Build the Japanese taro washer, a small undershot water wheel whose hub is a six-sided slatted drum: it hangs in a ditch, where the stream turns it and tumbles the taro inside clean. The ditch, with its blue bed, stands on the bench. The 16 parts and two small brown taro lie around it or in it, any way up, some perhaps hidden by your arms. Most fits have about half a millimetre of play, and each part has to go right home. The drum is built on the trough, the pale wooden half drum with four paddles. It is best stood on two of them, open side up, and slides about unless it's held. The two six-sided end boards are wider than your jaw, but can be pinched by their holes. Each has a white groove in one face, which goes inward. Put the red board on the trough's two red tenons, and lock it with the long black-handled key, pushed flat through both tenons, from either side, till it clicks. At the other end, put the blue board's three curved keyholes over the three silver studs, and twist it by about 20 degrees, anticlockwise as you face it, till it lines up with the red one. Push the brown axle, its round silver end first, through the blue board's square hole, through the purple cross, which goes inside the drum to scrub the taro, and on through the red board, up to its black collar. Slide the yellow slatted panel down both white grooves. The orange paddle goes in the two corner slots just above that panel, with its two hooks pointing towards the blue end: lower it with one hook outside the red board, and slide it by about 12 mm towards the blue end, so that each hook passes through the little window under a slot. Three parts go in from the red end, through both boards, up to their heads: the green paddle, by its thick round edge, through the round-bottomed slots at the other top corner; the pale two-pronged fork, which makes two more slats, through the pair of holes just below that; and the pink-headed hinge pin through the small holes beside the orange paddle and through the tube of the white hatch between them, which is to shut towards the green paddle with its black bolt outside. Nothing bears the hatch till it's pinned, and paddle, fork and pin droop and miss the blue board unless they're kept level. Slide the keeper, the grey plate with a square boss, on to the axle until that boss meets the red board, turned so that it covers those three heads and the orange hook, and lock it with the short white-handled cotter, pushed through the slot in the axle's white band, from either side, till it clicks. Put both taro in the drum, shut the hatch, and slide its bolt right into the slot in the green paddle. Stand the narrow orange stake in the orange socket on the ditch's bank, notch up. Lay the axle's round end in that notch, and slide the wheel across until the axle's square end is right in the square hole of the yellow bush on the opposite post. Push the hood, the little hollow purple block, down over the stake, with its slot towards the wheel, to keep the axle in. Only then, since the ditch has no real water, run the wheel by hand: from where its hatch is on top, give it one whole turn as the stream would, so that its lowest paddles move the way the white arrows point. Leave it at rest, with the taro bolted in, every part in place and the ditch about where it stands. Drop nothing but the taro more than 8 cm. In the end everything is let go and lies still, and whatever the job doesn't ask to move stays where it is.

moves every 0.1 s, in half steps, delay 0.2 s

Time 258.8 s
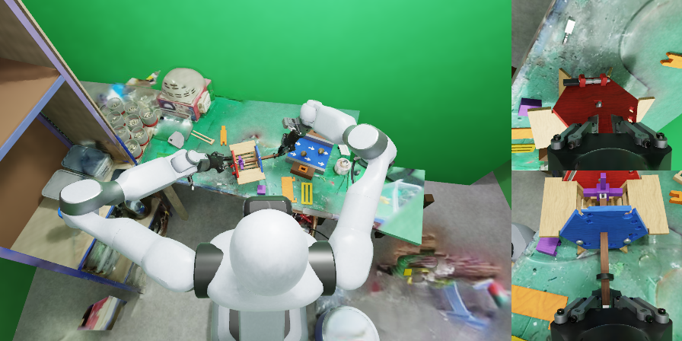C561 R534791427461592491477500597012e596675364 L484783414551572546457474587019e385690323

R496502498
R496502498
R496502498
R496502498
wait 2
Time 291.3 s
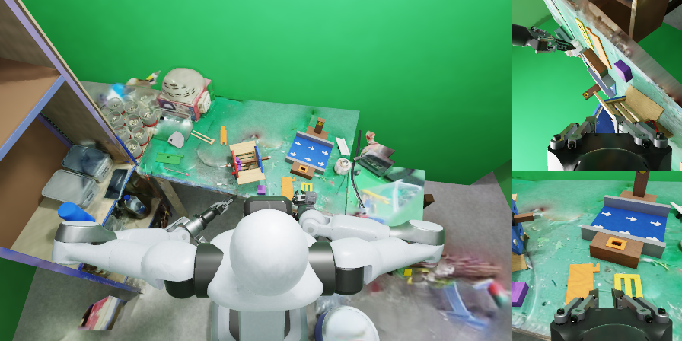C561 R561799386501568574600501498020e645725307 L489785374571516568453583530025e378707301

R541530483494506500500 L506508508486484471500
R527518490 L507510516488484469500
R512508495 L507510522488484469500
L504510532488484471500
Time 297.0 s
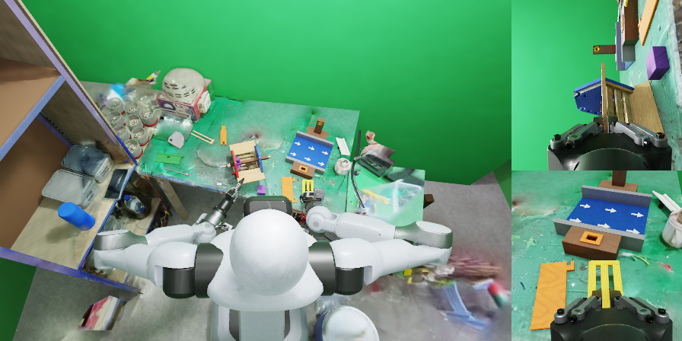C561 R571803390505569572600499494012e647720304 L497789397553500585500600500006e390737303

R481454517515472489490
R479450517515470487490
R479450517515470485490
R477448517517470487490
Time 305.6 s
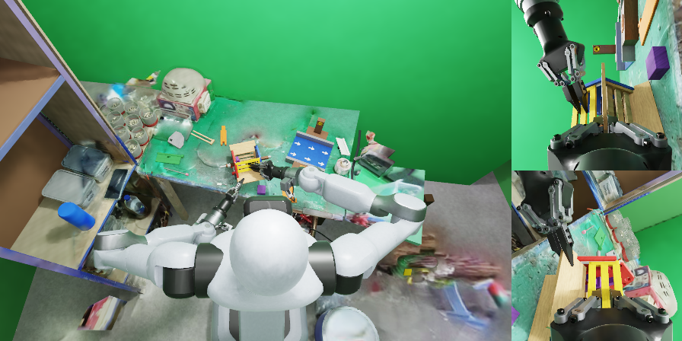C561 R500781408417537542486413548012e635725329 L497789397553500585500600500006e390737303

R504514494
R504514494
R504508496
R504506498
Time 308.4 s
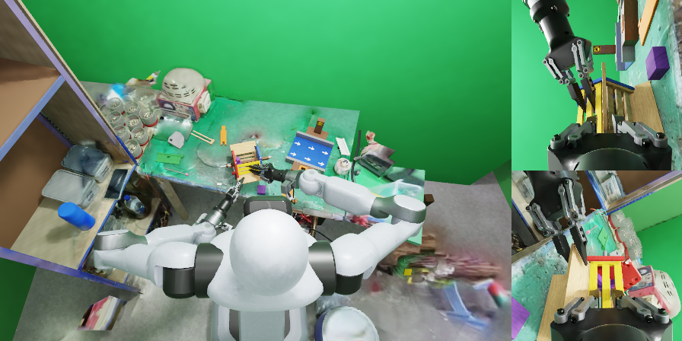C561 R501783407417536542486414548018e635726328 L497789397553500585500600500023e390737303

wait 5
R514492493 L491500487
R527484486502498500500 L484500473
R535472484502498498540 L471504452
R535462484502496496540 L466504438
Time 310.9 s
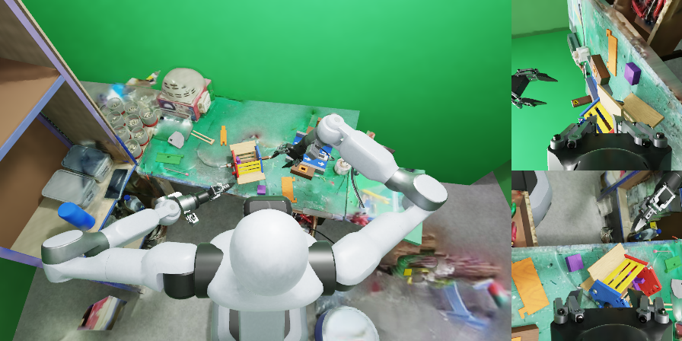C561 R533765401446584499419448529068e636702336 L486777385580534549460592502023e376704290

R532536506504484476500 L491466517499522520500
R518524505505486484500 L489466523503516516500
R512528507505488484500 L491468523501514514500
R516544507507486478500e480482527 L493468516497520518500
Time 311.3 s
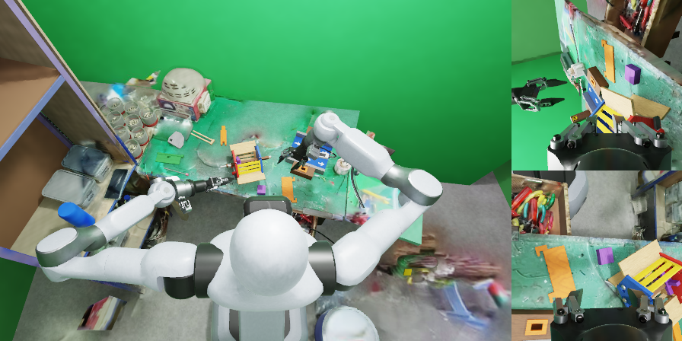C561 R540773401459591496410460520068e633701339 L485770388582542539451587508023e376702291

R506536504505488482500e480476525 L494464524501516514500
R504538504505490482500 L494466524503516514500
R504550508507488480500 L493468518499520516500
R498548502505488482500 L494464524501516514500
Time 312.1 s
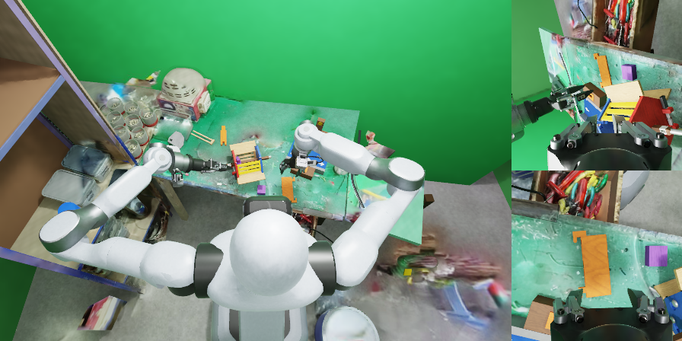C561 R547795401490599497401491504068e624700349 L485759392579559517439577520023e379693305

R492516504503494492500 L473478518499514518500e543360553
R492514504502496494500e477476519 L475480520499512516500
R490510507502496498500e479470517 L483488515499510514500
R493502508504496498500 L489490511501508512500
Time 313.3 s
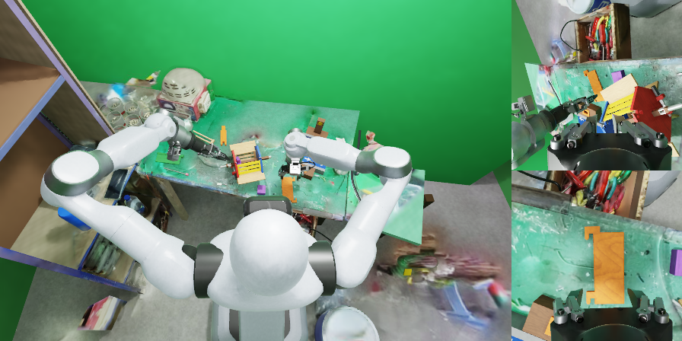C561 R549804401501600498400501499068e616693355 L482750397569572501431565532023e397652324

R492494503 Le506492502
R496496502
hold
hold
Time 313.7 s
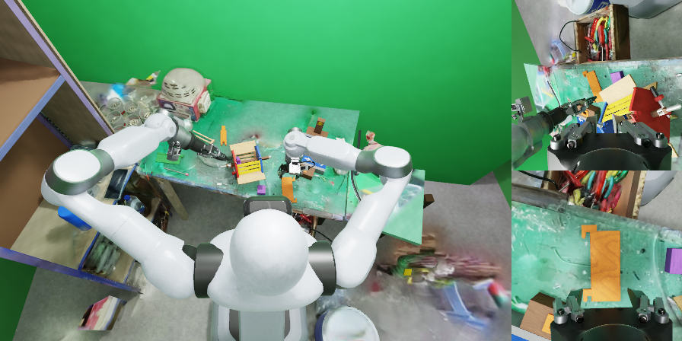C561 R548803402500600499400500499068e616693356 L481750397569573501431565532023e398651324

R496516500500498498500
R496530500
R500528498
R504524498
R502522500
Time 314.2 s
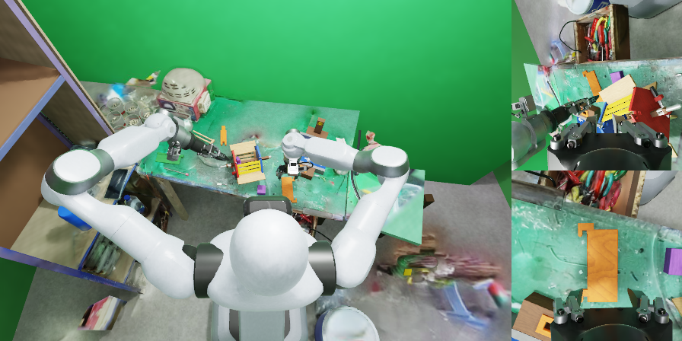C561 R547806402501600499400501498068e615694356 L481750397569573501431565532023e398651324

R502522498
R504518500e490498507
R502518500e490496507
R504516502
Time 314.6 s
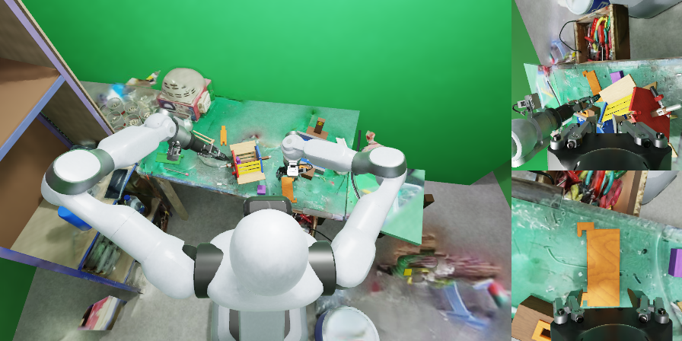C561 R547809402500600499400500498068e614696357 L481750397569573501431565532023e398651324

R504516502
R504514498
R504508498500500498471
R502504500500500498471
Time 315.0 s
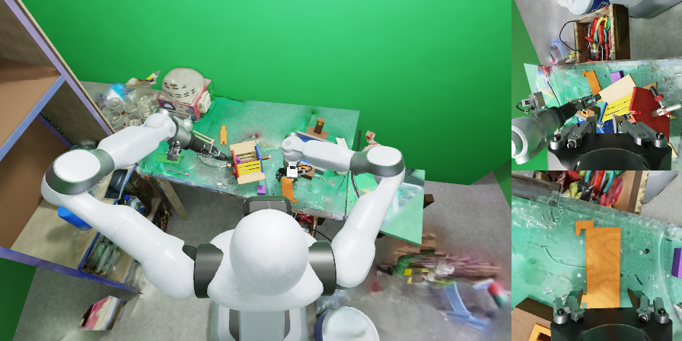C561 R547812402501600499400501498068e613696358 L481750397569573501431565532023e398651324

R502502500500500498479
R504502500500500498488
R504502500500500500488
R504502500500500500488
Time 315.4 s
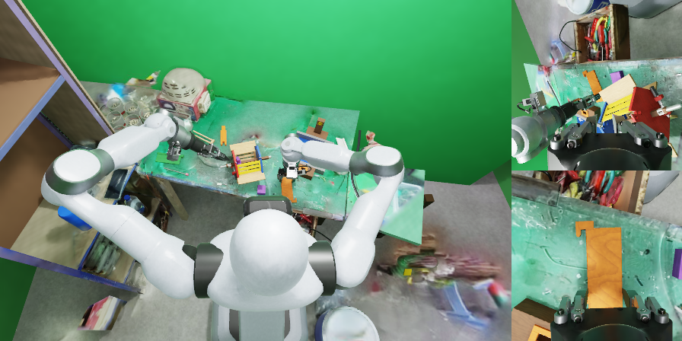C561 R547812402501600500400501498051e613695358 L481750397569573501431565532023e398651324

R504502500
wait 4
R502484498
R502466498
R496452502
R492450504
R492468504
R492484504
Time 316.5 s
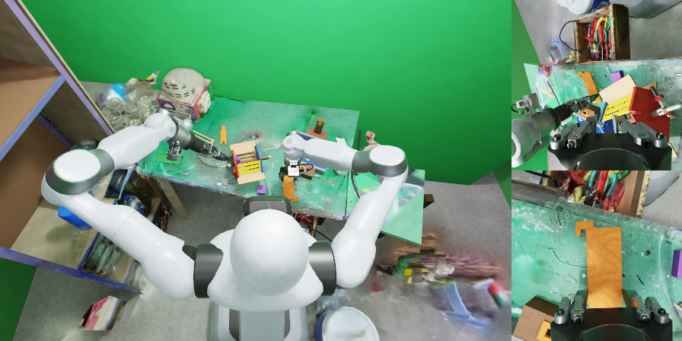C561 R548806401502600499400502498051e614693357 L481750397569573501431565532023e398651324

R494492500
R494492502
R494492502
R494494502
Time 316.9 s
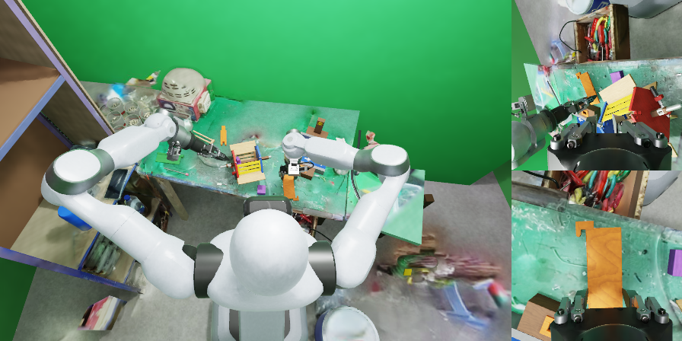C561 R548805402502600499400502498051e614692357 L481750397569573501431565532023e398651324

R496498502
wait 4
R487484491500504506490
R475470482503508512490
R458448469503512520490
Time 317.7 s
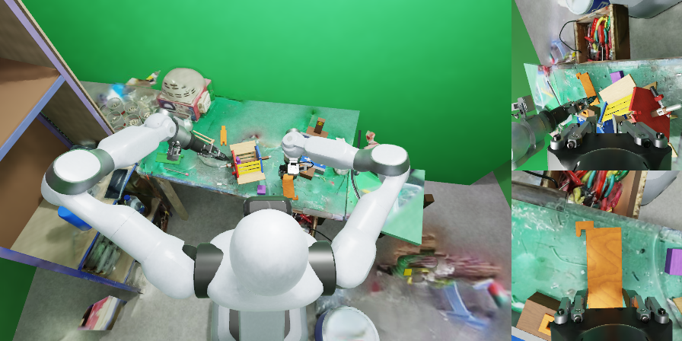C561 R546803401500600499400500499051e616691355 L481750397569573501431565532023e398651324

R443434455504516526490
R435424452504518530490
R433424448504516530490
R431426458506516532490
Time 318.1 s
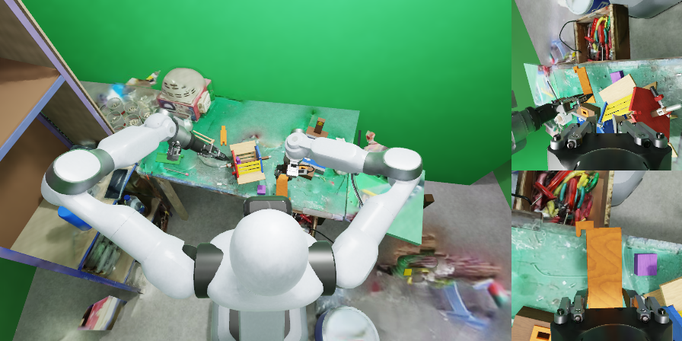C561 R538793395486599503401486509051e622689351 L481750397569573501431565532023e398651324

R430428464506518532490
R431436480504520532490
R429440490504518532490
R436454506504518530490
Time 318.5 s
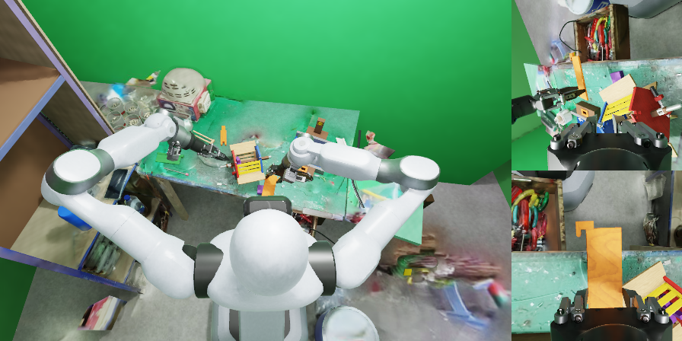C561 R521776388462592511411461523051e629688344 L481750397569573501431565532023e398651324

R439462514504516528490e506528496
R459478513501512520490e504526498
R459480519501512520490
R452480531501514522490
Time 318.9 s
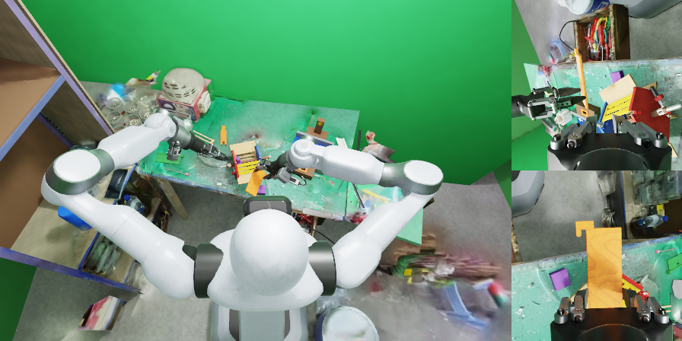C561 R509768391447583518423444531051e631691343 L481750397569573501431565532023e398651324

R458484529501512518490
R466488526501510516490
R467488524503510516490
R473490520501508514490
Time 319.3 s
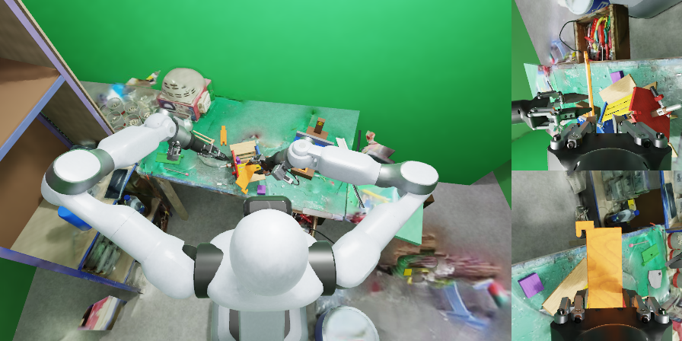C561 R501763397438574525435433536051e630695344 L481750397569573501431565532023e398651324

R477492513501506510490
R483494515501506508490
R488498507500504504490
R492500506500504504490
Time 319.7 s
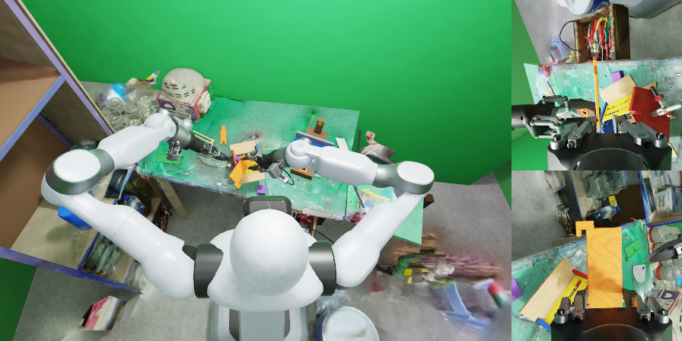C561 R496761400433569529442428539051e629697345 L481750397569573501431565532023e398651324

R488496507500502506490
R488498507500504506490
R489498509500504506490
R488498505
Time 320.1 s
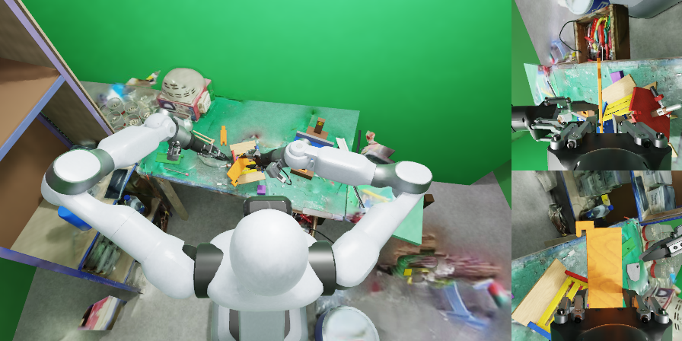C561 R494760402432566531446426540051e628698346 L481750397569573501431565532023e398651324

R492498504500502504490
R496500502e500512500
hold
hold
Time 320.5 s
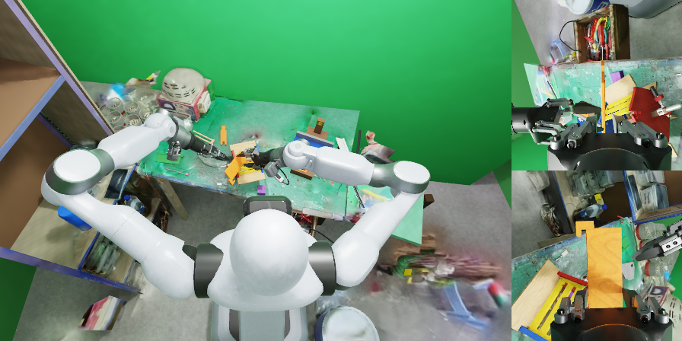C561 R492760403430565532448424540051e627699346 L481750397569573501431565532023e398651324

hold
R504502500
hold
hold
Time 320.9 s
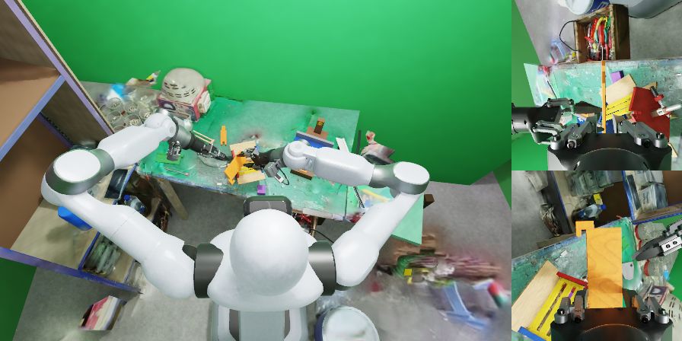C561 R492760403430564532448424540051e627700346 L481750397569573501431565532023e398651324

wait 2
L512512499502498502500
L524522500504498502500
L520520493e533472518
L518520493e542466523
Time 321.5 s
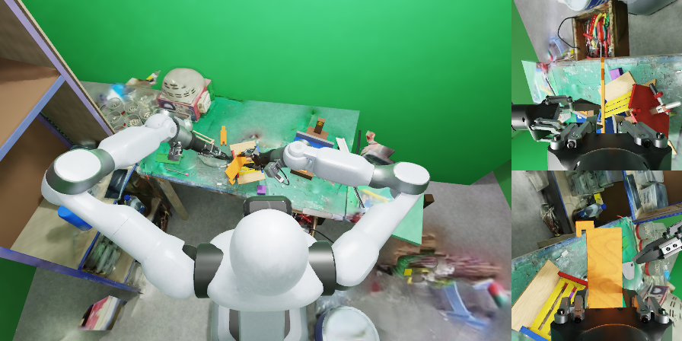C561 R492760403430564532448424540051e628700346 L483751398568573503430564532023e399651325

L512522495
L514520493
L514518495e531482518
L512516495e537476520
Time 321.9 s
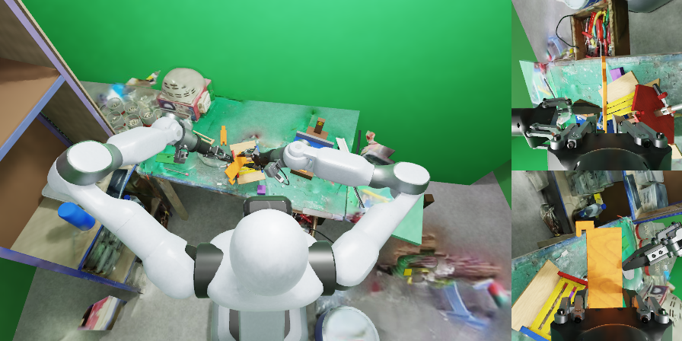C561 R492760403430564532448424540051e628700346 L486755398568573503430564533023e406646329

L504512494
L504510496
L510510497e525486512
L512514495e531484516
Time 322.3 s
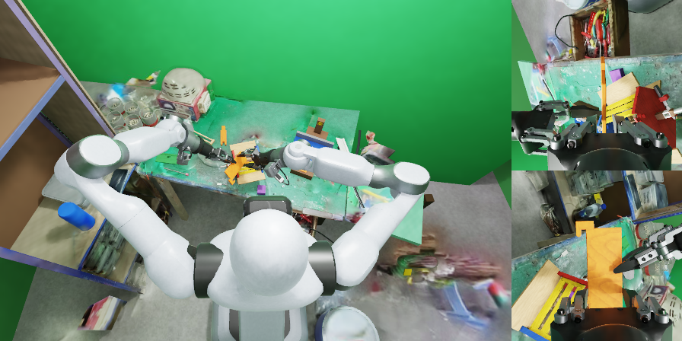C561 R492760403430564532448424540051e628700346 L488757398568573503430564533023e411644332

L506512494
L502506494498500502477
L502504496500500500477
L500504496500500500486
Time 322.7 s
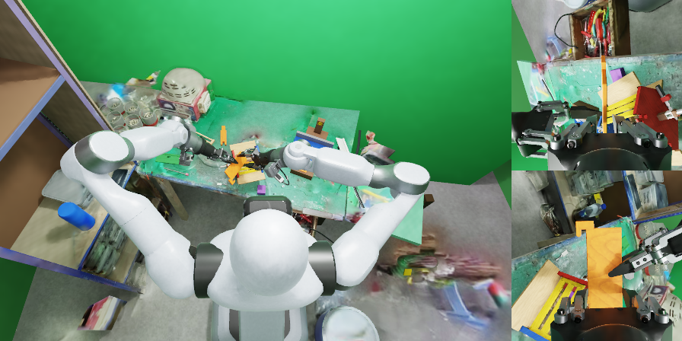C561 R492760403430564532448424540051e628700346 L490758398568573503430563533014e414642334

L500502496500500500495
L500502496498500500495
L500502496500500500495
hold
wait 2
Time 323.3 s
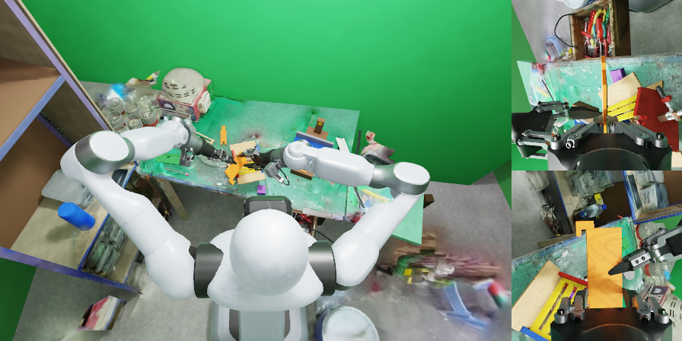C561 R492760403431565532448425540051e628700346 L490759397568573503430563533006e414642334

hold
R500500502500500500514
R500500502500500500510
R500500502500500500507
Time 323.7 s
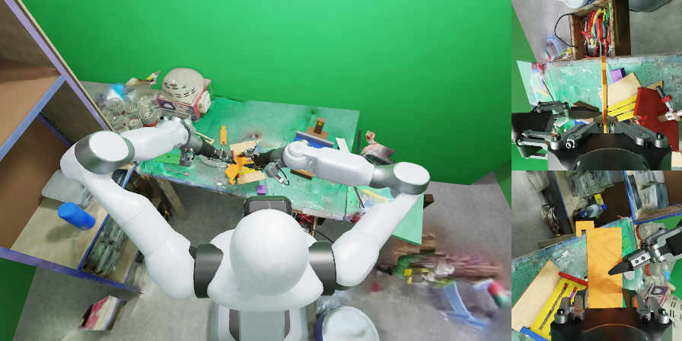C561 R492760403431565532448425540052e628700346 L490759397568573503430563533006e414642334

hold
L498500504
hold
hold
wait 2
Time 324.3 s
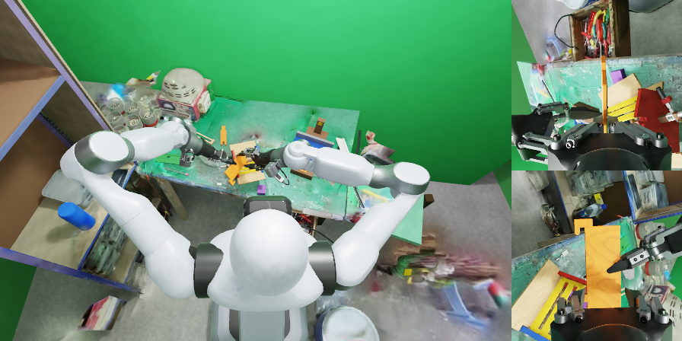C561 R492760403431564532448424540060e628700345 L490759397568573503430563533006e414642334

hold
R512490493
R523480487
R537468482 Le520488505
R543462479 Le524484506
R551478481506496504468
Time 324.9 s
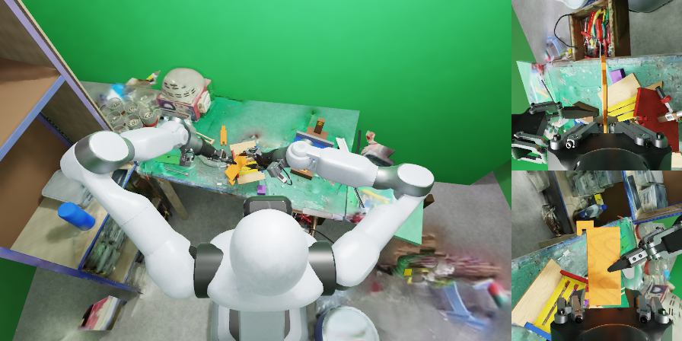C561 R496757401431565531448425541060e632699341 L490759397568573503430564533006e414642334

R555498481511492509468
R563522482511492513478 L504498502504504504495
R565534486511492515494 L504498502510508507495e530478502
R554550505511496517500 L508502499519514513495e534472498
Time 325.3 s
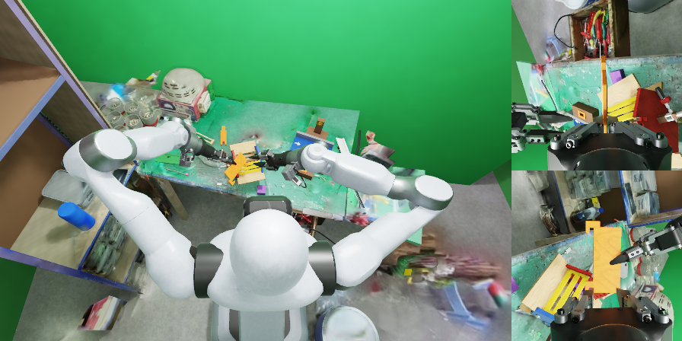C561 R506753398426559532451420533032e639698331 L490759397567574503430563533006e417640334

R546558523513500519500 L510504495523518517495
R538566532511502521500 L510504495521518515495
R534568538511504519500 L512502495519516513495
R530566536509504517500 L510504495517514511495
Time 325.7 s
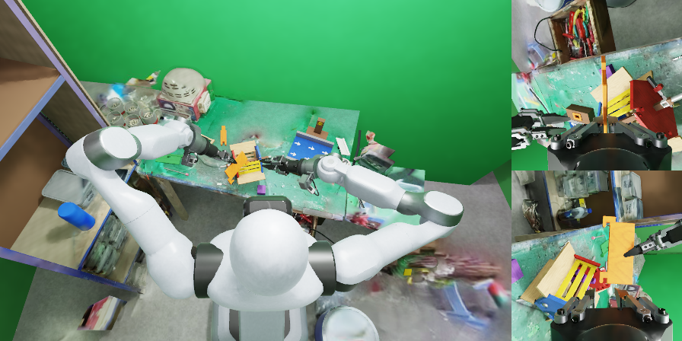C561 R516762401416541536464409521029e645703320 L491759399560579508429549550006e421636333

R528564534509502519500e488548505 L512502493517514511495
R530566538511504519500e485554509 L508502496517514513495
R531564540511504517500 L510502495517514511495
R528562538513504517500 L510502495517514511495
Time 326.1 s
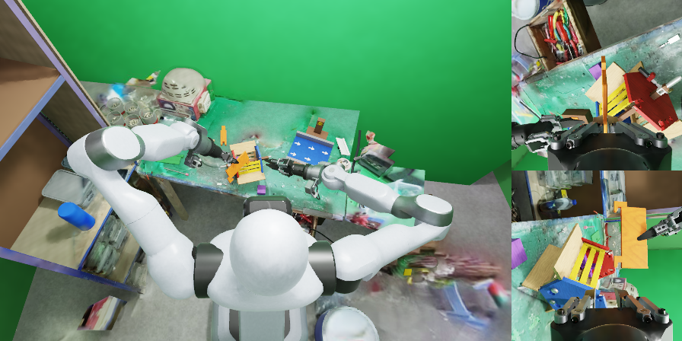C561 R520772408412527540477404513029e643711321 L492760399555583513430537561006e424633332

R531564540513504519500 L510504493517516513495
R528564532509502515500 L510504495517514511495
R526554528507502512500 L510504495519516513495
R522544525507504510500 L510506493523520517495
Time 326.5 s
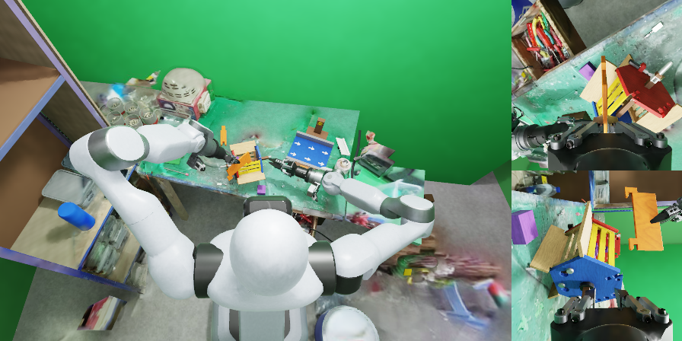C561 R525783416410507543493400503029e638722326 L494760400549585521434520573006e428629331

R513530513504502504500 L514504493525520518495
R506516504 L511506491525520518495
R504504500 L511506491525522518495e516490495
L511508491523520519495e510494497
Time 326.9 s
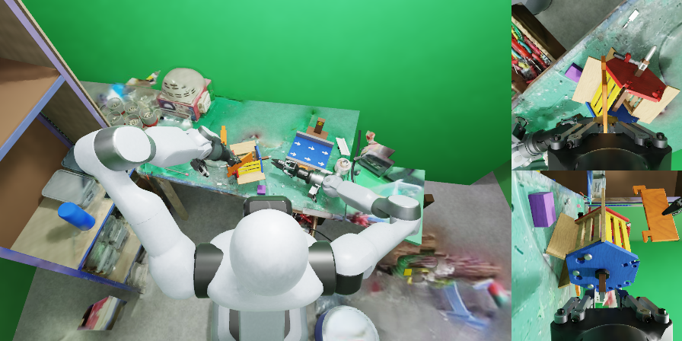C561 R528788420410502544497400499029e633727329 L495760401541585531444497583006e432626329

L514506493523520517495
L513506491525522516495
L511508491523520517495
L509510489523520519495e510500507
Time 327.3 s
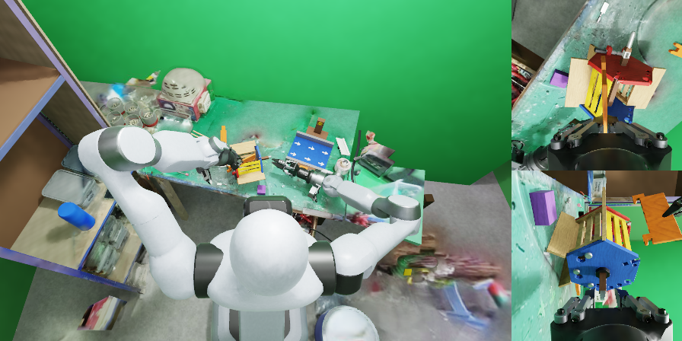C561 R528788420410502544497400499029e633727329 L497761402536584541456476586006e435625329

L509508491523520519495e499506510
L511510487519518515495
L507516492513514511495
L504524496506510508495e495518522
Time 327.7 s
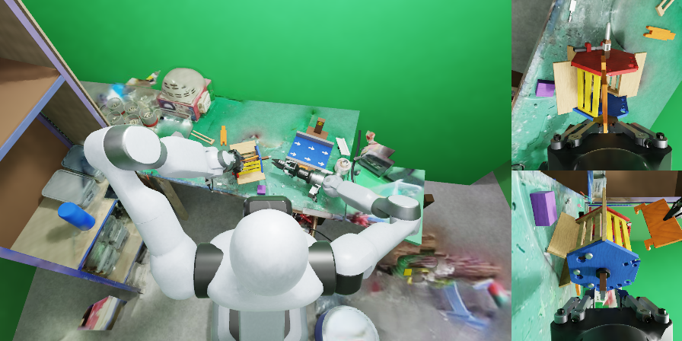C561 R528788420410502544497400499029e633727329 L499760403532578554474453584006e437625331

L498526498502504504495e479526523
L498522500
L498520502
L498518504
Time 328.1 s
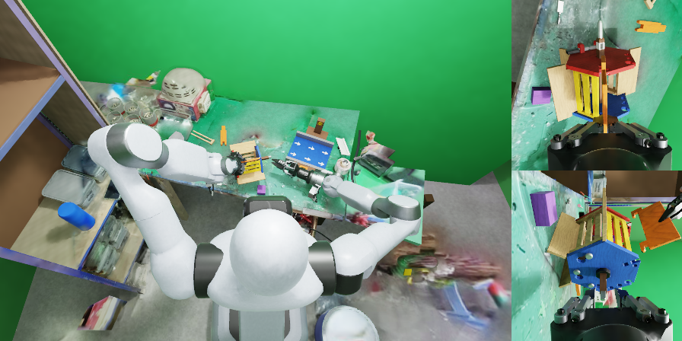C561 R528788419410502544497400499029e633727329 L500764403532577556478449583006e436628334

L498518502e483520515
L498516502e479520513
L498512500
L500508496
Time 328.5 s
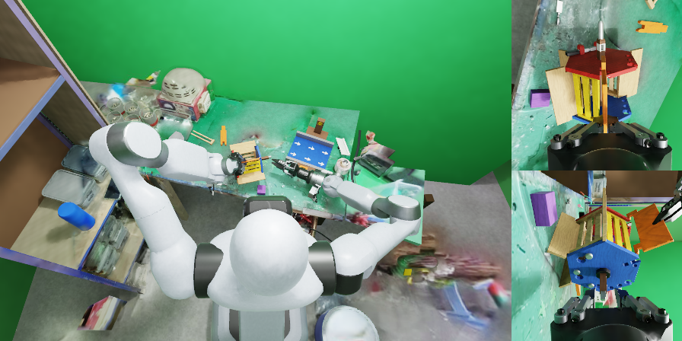C561 R528788419410502544497400499029e633727329 L500766405532577556479449583006e435631336

L498506496
L498506496
L498506494
L498506494
L498506494
L500504496
hold
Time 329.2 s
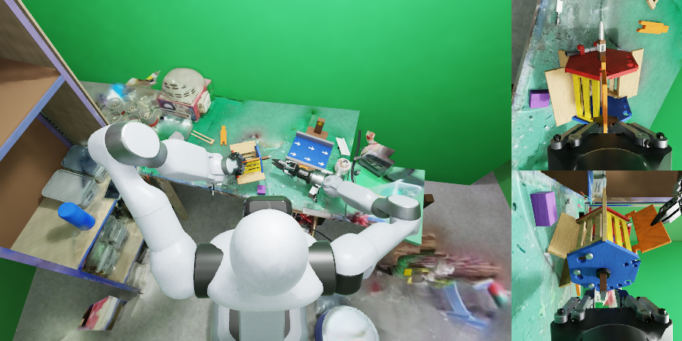C561 R528788419410502544497400499029e633728329 L500767405532577555479449583006e433632337

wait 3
R487500509498500502500
R473502516496500504500
R475502512
R481500511
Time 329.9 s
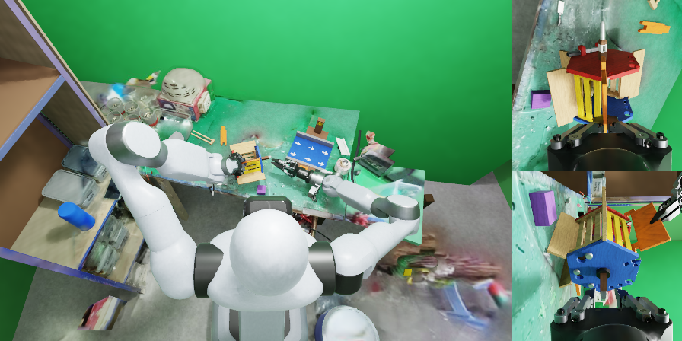C561 R525789421410501544499400501029e632728329 L500767405532577555479449583006e434632337

R483500515
R477498513
R483496513
R487496513
